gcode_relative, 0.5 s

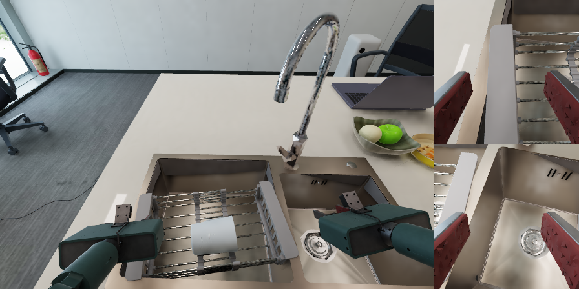R 671 -255 99, 68 14 -72, 21 -98 0, 48. L 663 190 75, 71 8 -69, 11 -99 0, 50. Base. Camera 426 1 528, 74 0 -67, 0 -100 0

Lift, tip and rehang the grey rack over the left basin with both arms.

T1 G91 G1 X38.8 Y89.2 Z-33.8 A0.6 B-2.2 C-5.3 S47.6
T2 G91 G1 X2.1 Y3.5 Z-25.7 A-0.1 B-0.1 C-0.1 S47.6
M100 (base) 0.1 0.2 0.1
